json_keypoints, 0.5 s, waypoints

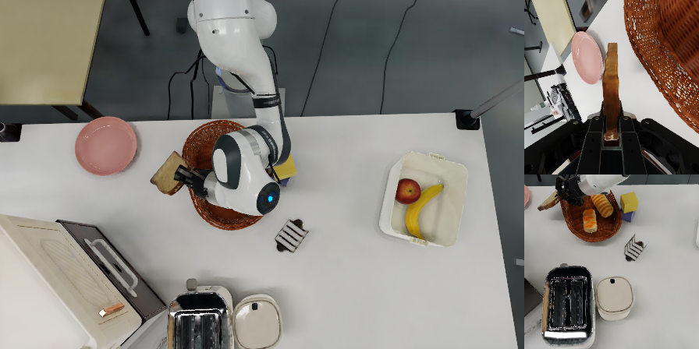R 473 -115 180, -22 -70 -68, 34 60 -73, 15. Camera 658 117 1150, -21 -1 -98, -4 100 0
{"arm": {"points": [500.1, -31.2, 262.0, 467.3, -125.3, 193.0, 479.0, -104.5, 167.8]}}

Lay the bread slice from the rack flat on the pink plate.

{"arm": {"points": [416.3, -221.5, 242.5, 385.8, -316.5, 175.1, 391.2, -305.0, 159.5]}}
